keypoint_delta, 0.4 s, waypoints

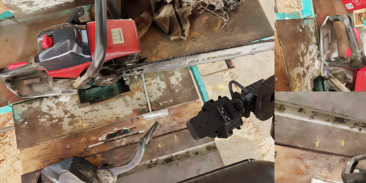R 197 698 115, -20 97 -10, -44 0 90, 39. L -295 650 -11, -2 59 81, 100 0 2, 107. Camera 758, 0 96 30, 100 0 0

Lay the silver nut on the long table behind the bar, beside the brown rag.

R518494508502500497498499505
